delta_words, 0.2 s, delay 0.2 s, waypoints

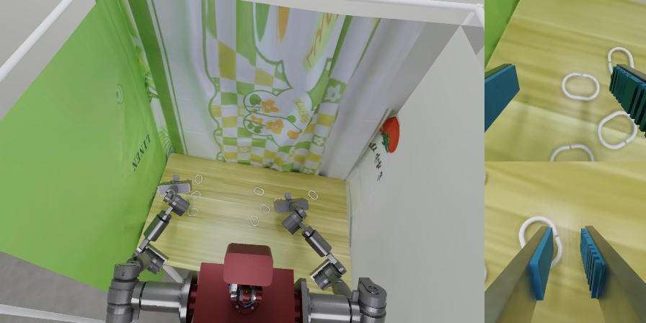R 235 1309 604, -7 83 55, 99 -1 13, 22. L -300 1259 682, -6 77 64, 99 -1 10, 73. Camera 1341, 1 84 54, 100 -1 0

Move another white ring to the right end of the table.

R left 4 down 1 near 2 tipaway 0 open 1 L right 0 tipaway 0 open 1
